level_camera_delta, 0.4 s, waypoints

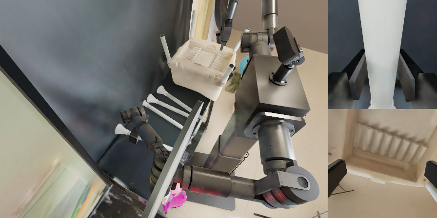R 374 705 1040, 1 100 1, 21 -1 98, 80. L -151 987 525, -17 98 9, -36 3 -93, 26. Camera 1076, 0 80 59, 100 0 0

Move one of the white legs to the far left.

R500500500500500500500 L423548372498500500474
